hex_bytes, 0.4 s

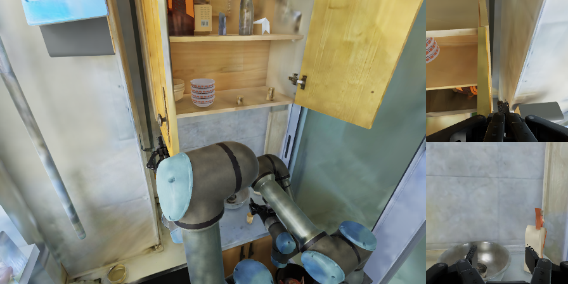R 247 832 845, -20 10 98, 98 -1 20, 66. L -176 330 603, -28 -76 58, -90 0 -43, 0. Camera 1055, 0 49 87, 100 0 0

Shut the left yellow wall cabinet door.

7587F77EF81B7E080F3F47F26DF7FB800800800FF5
